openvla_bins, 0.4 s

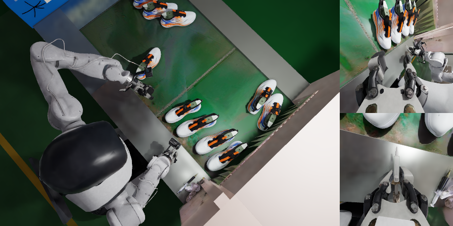R 21 257 1319, 34 -13 93, 81 55 -22, 14. L -106 -102 1199, 76 48 44, 11 58 -81, 46. Camera 1382, 0 -18 -98

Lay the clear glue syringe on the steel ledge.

107 114 133 128 125 102 0 128 128 128 128 128 128 97
